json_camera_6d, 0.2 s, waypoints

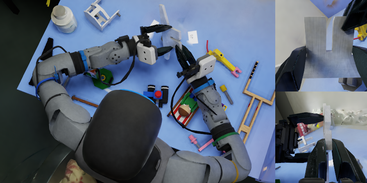R 120 -125 893, -47 -87 12, 84 -41 36, 8. L 91 -155 902, 95 -27 16, 13 81 57, 60. Camera 1008, 0 -22 -98
{"right": {"position": [0.120, -0.125, 0.893], "rotation": [0.269, -0.273, -0.924, 0.838, -0.406, 0.364], "gripper": 0.008}, "left": {"position": [0.091, -0.155, 0.902], "rotation": [0.290, 0.522, -0.802, 0.133, 0.808, 0.574], "gripper": 0.060}}

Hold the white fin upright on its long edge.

{"right": {"position": [0.119, -0.126, 0.893], "rotation": [0.267, -0.273, -0.924, 0.838, -0.407, 0.363], "gripper": 0.000}, "left": {"position": [0.090, -0.156, 0.903], "rotation": [0.291, 0.522, -0.801, 0.133, 0.808, 0.574], "gripper": 0.025}}
